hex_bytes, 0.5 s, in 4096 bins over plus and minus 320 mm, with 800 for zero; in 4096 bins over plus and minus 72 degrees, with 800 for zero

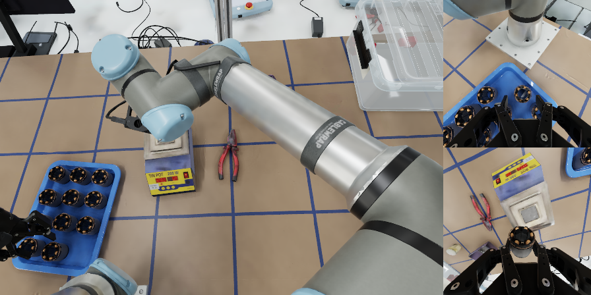R -171 601 384, 8 97 25, -96 0 28, 51. L -532 702 37, 24 93 -29, -78 0 -63, 70. Camera 793, -5 91 41, 100 6 0

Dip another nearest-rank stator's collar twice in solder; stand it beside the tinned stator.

7A679B79B7FB9887FEDF7800800800800800800345
